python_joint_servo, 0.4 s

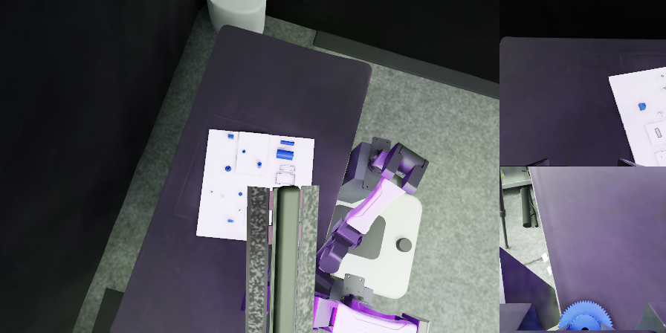R joints 69 104 59 0 0 0, 154 163 25, 24 67 -71, 94 -35 -1, 30. L joints 0 72 71 -41 1 1, 334 245 212, 73 -2 -68, -3 -100 0, 73. Camera 382 144 1338, 5 -20 -98, -97 -25 1
right.servo_j([1.212, 1.813, 1.025, 0.007, -0.004, 0.003])
right.gripper.move(0.030)
left.servo_j([-0.007, 1.260, 1.236, -0.723, 0.011, 0.016])
left.gripper.move(0.073)

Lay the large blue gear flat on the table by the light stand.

right.servo_j([1.206, 1.805, 1.021, 0.003, -0.003, 0.004])
right.gripper.move(0.049)
